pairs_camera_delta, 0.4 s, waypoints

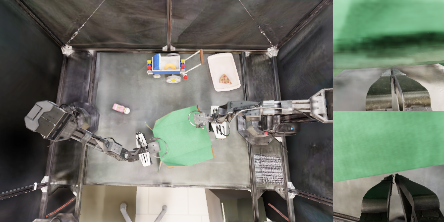R 213 90 887, -14 46 87, -3 -88 46, 0. L -55 181 955, 59 0 81, 26 95 -19, 0. Camera 987, -1 -21 -98

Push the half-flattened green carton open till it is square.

R: position x=+2 y=+29 z=-29 rotation rx=+0.1 ry=-0.4 rz=-0.5 | L: position x=-7 y=-40 z=-38 rotation rx=-4.1 ry=-12.7 rz=+0.6
